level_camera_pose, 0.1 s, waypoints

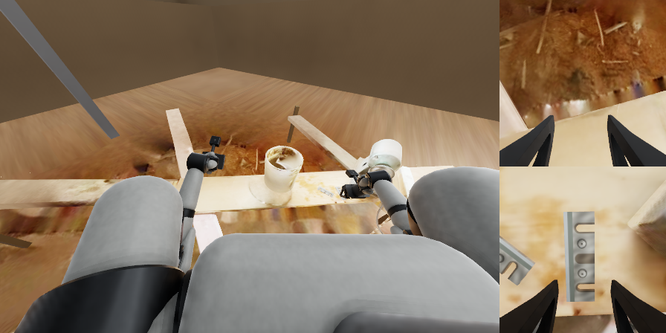R 526 653 417, 0 95 32, 100 0 1, 46. L -157 493 521, 10 66 75, 98 7 -19, 46. Base. Camera 679, 0 72 69, 100 0 0
R632663354500595532600500501046 L461623380510566575598507481046 B500500500

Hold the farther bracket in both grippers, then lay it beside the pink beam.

R631663354500595532600500501046 L461623381509566575598507482047
